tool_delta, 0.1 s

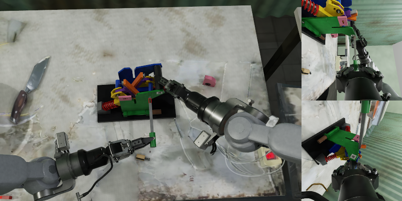R 23 828 380, -68 36 64, -50 -87 -4, 22. L 0 821 200, 95 0 32, 0 -100 -2, 16. Camera 996, 0 94 35, 100 0 0

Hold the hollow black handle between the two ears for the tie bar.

R500500500500500500478 L498498508500500500484
